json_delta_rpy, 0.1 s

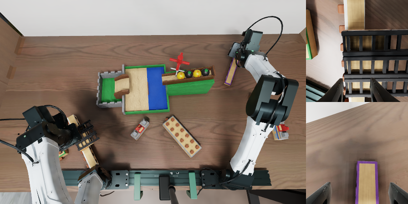R 611 -397 65, 66 -27 -70, -39 -92 -1, 58. L 158 362 132, 14 10 -99, 52 -86 -1, 29. Camera 60 37 806, 34 2 -94, 0 -100 -2

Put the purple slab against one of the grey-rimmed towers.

{"left": {"grip": 0.31}}
